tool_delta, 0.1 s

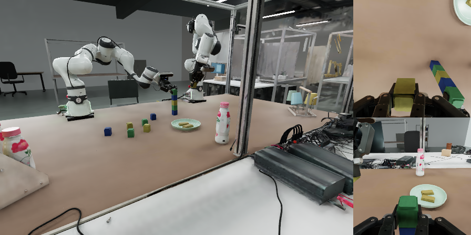R -19 214 1336, 51 29 -81, -85 0 -53, 32. L 125 164 1352, -25 95 17, -74 -7 -67, 32. Camera 386, 0 29 96, 100 0 0

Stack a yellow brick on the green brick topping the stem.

R496500501500500500468 L482534490501500502468
